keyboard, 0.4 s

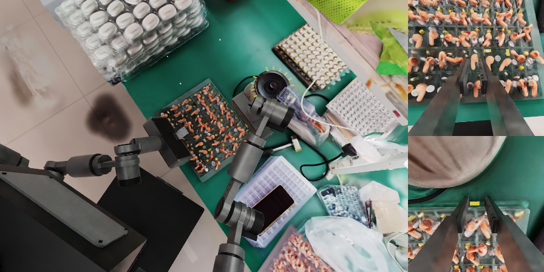R 169 885 242, 12 99 10, 56 2 -83, 23. L -46 844 185, 48 83 27, 56 -5 -83, 14. Base. Camera 903, 0 98 22, 100 0 0

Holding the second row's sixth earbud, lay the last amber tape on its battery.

R> a2 w2 L> x1
